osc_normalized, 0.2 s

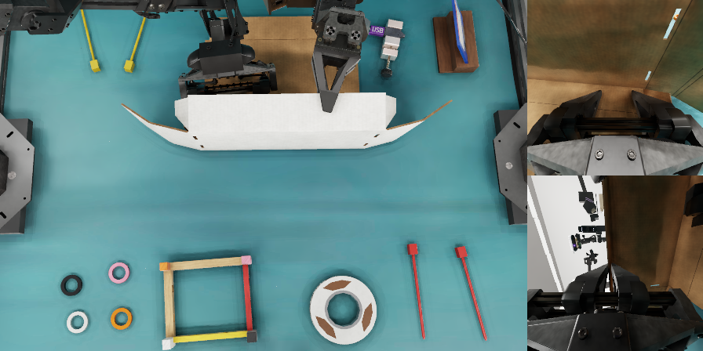R 65 -85 159, -95 23 -21, 20 -6 -98, 3. L 71 48 16, -84 -9 -53, -10 100 -2, 56. Camera -166 4 766, 21 0 -98, -2 -100 0

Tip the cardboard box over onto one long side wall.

[0.003, 0.003, -0.003, -0.003, 0.009, 0.004, 1.00, 0.004, -0.001, 0.000, 0.000, 0.000, 0.000, -0.75]
